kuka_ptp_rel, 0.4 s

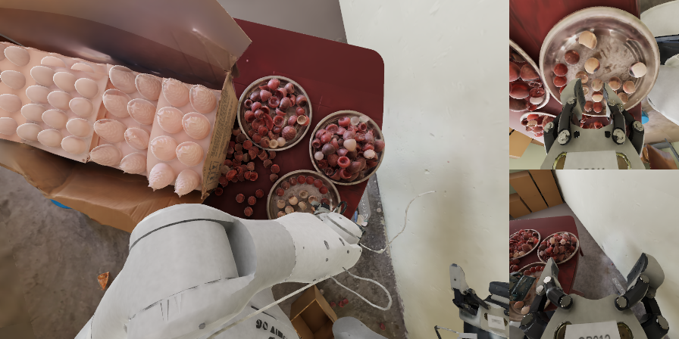R joints -80 -58 121 -130 -35 -8 79, 456 -350 297, 92 25 -29, 25 -97 -2, 126. L joints 152 94 -140 -93 -23 -10 -39, 353 -63 72, 6 -15 -99, -100 -4 -5, 34. Camera 389 200 704, -3 -2 -100, 53 -85 0

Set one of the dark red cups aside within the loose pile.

L: PTP_REL {A1 -10.66, A2 -16.16, A3 16.63, A4 -15.42, A5 -14.69, A6 15.36, A7 -2.99}
L: GRIP(33.4)
